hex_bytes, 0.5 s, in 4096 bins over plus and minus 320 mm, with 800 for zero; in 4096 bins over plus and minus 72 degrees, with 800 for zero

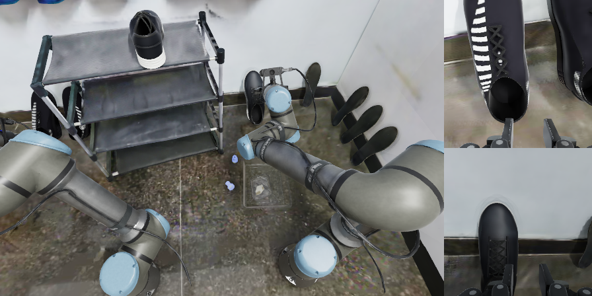R 197 672 779, 10 54 83, 99 -16 -1, 30. L -888 837 649, 1 73 68, 100 6 -7, 33. Camera 1007, -1 82 57, 100 1 0

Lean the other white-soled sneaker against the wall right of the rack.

90E8FC5918258087F698B800800800800800800A01
